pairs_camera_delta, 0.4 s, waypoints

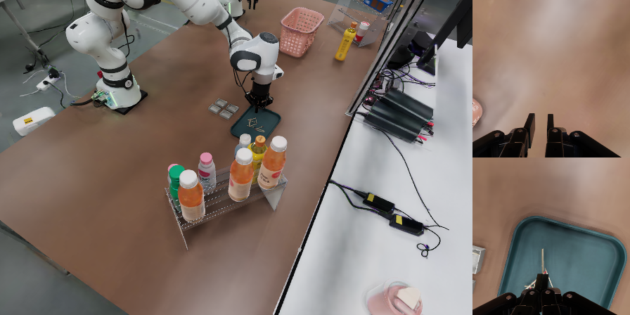R 95 -221 1196, -7 58 81, 97 24 -9, 1. L 79 -761 1298, -6 65 76, -99 6 -14, 18. Camera 884, 6 -59 -81

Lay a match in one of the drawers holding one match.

R: position x=-41 y=-19 z=-15 rotation rx=-3.1 ry=+22.3 rz=+31.0 grip=-1 | L: position x=+0 y=+0 z=+0 grip=-1
